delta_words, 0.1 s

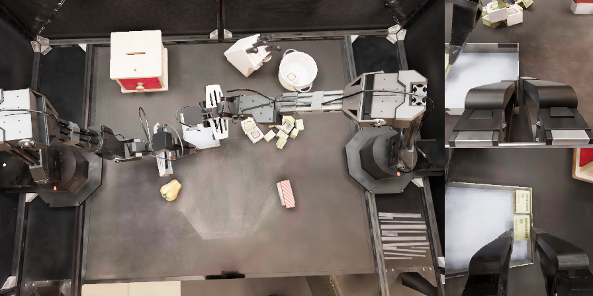R -65 879 297, -54 82 18, -18 -32 93, 19. L -88 890 196, 90 43 14, 15 -1 -99, 1. Camera 917, 0 98 22, 100 0 0

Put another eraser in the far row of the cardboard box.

R right 2 down 9 near 1 tipright 1 close 14 L right 0 close 1
